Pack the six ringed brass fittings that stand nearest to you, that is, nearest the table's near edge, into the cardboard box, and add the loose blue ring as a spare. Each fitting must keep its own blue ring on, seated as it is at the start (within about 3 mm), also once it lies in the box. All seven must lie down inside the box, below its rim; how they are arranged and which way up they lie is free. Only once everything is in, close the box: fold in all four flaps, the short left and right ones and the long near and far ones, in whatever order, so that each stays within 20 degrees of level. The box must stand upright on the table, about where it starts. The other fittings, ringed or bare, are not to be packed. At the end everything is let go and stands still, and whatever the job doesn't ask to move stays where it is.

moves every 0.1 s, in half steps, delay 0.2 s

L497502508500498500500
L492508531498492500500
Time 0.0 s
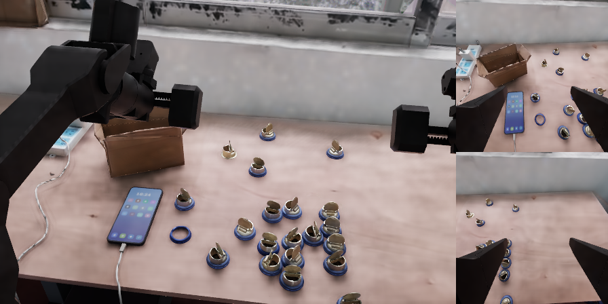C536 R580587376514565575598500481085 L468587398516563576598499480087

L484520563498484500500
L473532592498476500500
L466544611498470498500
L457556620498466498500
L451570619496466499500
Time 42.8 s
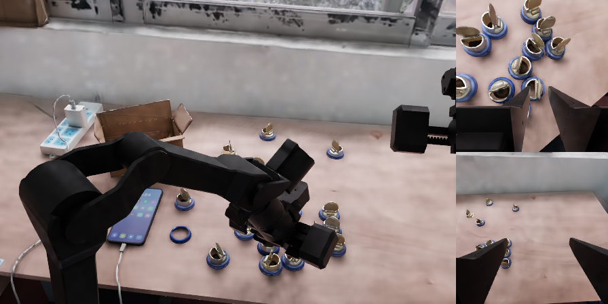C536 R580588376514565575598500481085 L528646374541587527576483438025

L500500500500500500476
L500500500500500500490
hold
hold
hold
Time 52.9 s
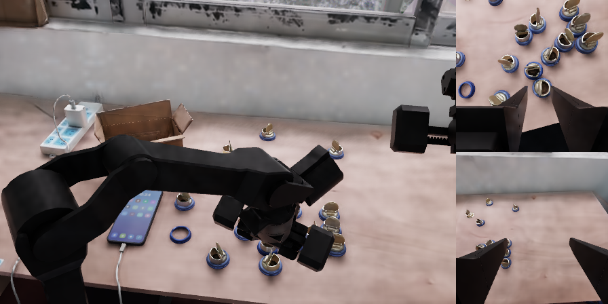C536 R580588376514565575598500481085 L517638369508587548588517455030

hold
hold
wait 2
L501506504
L503514510
L502520514
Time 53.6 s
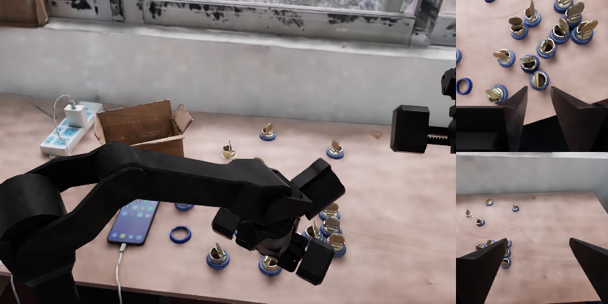C536 R580588376514565575598500481085 L516638367508587548587517455030

L502520512
L502520512500498500494
L500522512500498502494
L500520512
L502520512500498500500
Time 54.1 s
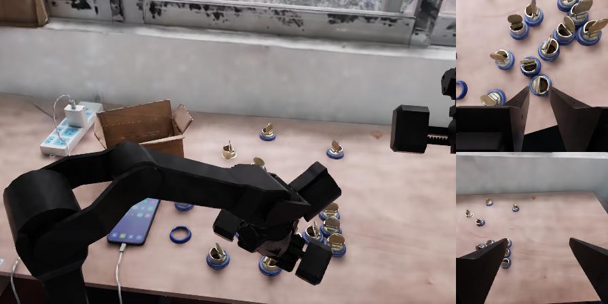C536 R580588376514565575598500481085 L517643370508587548588517456022

L501512508
L500506502
L500500500500500500476
L500500500500500500476
L500500500500500500491
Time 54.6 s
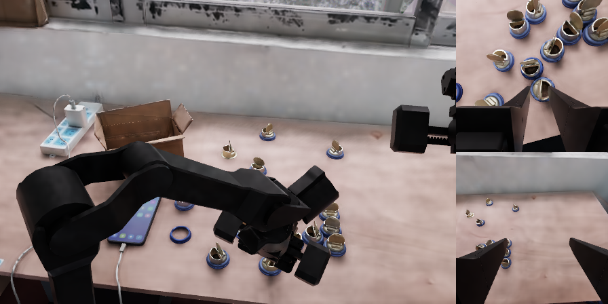C536 R580588376514565575598500481085 L517646372507587549588517456010

hold
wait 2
L498464502
L498428502
L484414516504492498500
L465426529504484498500
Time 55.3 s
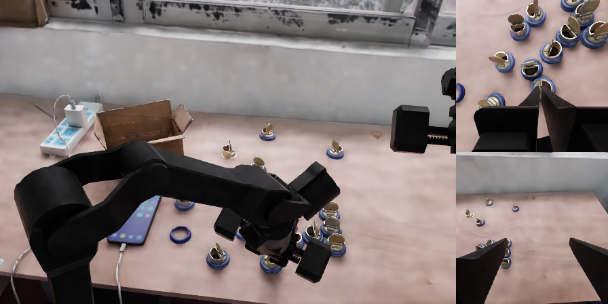C536 R580588376514565575598500481085 L517639372507587548588517457001

L475456523504486498500
L491484509
hold
hold
hold
